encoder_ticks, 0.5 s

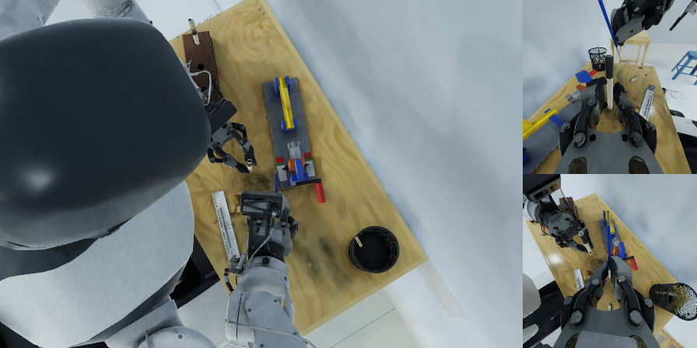R joints -9 -18 -45 -136 -43 29 -2, 252 -85 177, 54 67 -51, 81 -59 7, 3. L joints 39 -52 28 -84 48 6 52, 246 3 115, 26 -97 -1, -97 -26 0, 10. Camera 155 -197 1359, 8 14 -99, 86 -51 0
1942,1839,1532,498,1561,2378,2022,3,2492,1459,2362,1089,2589,2111,2641,10

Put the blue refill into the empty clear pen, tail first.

1703,1665,1623,592,1606,2547,1629,0,2492,1459,2362,1089,2589,2111,2641,0
